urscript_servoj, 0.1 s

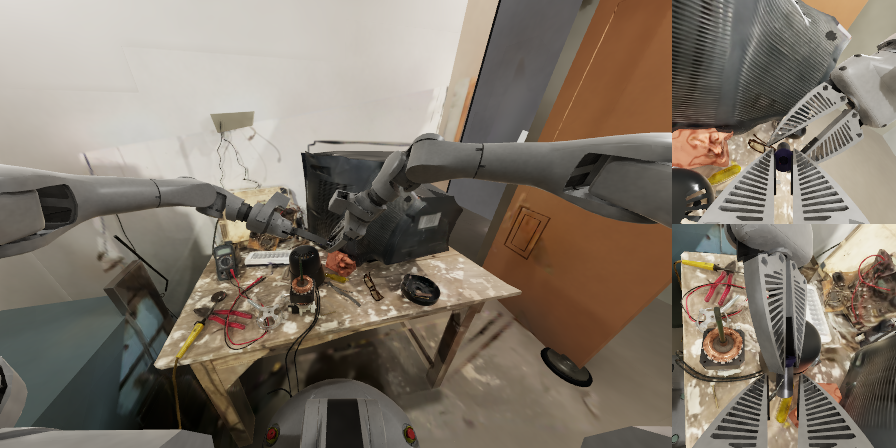R joints 29 -45 -95 -109 55 -46 30, 438 40 225, 30 51 -81, 95 -8 31, 35. L joints -27 59 110 -82 -90 28 -53, 436 70 239, 12 -87 -47, -81 -36 47, 19. Base. Camera -121 26 589, 89 -1 -45, 0 -100 1
servoj([0.5106, -0.7805, -1.6636, -1.8972, 0.9559, -0.8022, 0.5214]) # right
rq_move(180) # right
servoj([-0.4698, 1.0256, 1.9215, -1.4239, -1.5666, 0.4848, -0.9329]) # left
rq_move(215) # left
set_base([0.000, 0.000, 0.0000])

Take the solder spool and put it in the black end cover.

servoj([0.5091, -0.7810, -1.6636, -1.8989, 0.9559, -0.8028, 0.5183]) # right
rq_move(196) # right
servoj([-0.4698, 1.0269, 1.9254, -1.4266, -1.5629, 0.4854, -0.9324]) # left
rq_move(224) # left
